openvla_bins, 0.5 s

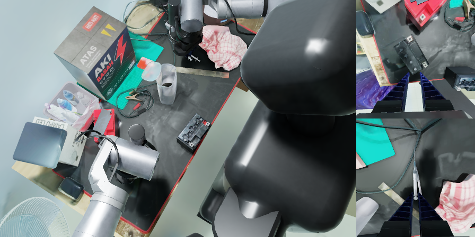R 40 -251 1109, -6 24 97, 72 -66 21, 14. L -129 151 879, -11 21 97, 60 -76 23, 31. Camera 1010, 1 -28 -96

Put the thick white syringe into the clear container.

128 129 130 128 128 128 6 128 122 108 129 128 127 149
